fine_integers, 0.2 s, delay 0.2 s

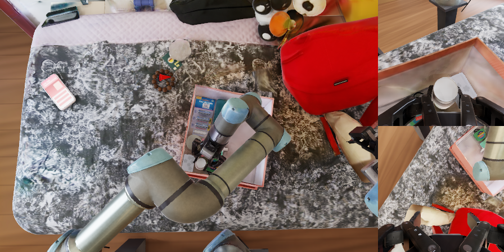R 396 -500 397, 9 -11 -99, 79 61 0, 88. L 404 -85 60, -48 35 -80, 59 81 0, 43. Camera 328 -37 1097, 21 0 -98, -2 -100 0
39551,-49997,39730,13327,26990,-960,8758,40361,-8475,5963,-7782,-23985,-2542,4289

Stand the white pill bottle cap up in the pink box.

39551,-50006,39713,13308,26986,-981,8711,40358,-8474,4940,-7776,-23980,-2547,5625
